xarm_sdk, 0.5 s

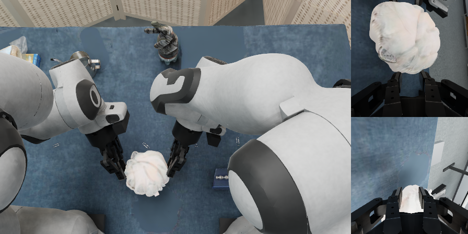R 189 -23 92, -64 31 -71, -75 -3 66, 30. L 178 116 91, -62 -36 -70, -74 -3 67, 30. Camera 11 -40 1017, 33 1 -94, 3 -100 0
right.set_servo_cartesian([189.3, -23.3, 91.7, 136.9, 14.6, -101.2])
right.set_gripper_position(296)
left.set_servo_cartesian([178.3, 116.1, 91.1, 136.3, -14.3, -74.4])
left.set_gripper_position(298)

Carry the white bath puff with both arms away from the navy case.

right.set_servo_cartesian([178.9, 107.1, 110.4, 136.3, 14.9, -101.3])
left.set_servo_cartesian([171.8, 232.3, 109.2, 136.3, -14.9, -73.8])
left.set_gripper_position(296)
